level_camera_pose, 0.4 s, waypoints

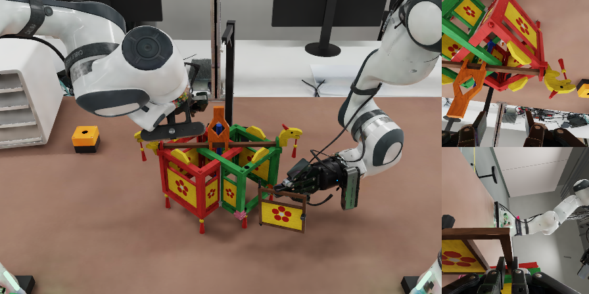R 147 642 702, -92 6 -39, -10 -99 9, 9. L -92 459 765, 4 74 67, -99 12 -7, 48. Camera 817, 0 59 81, 100 -1 0
R537660426408506461490401509009 L477615441504574567401512493048

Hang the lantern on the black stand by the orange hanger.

R537661426408506461490401509000 L492608444500584554400503494049
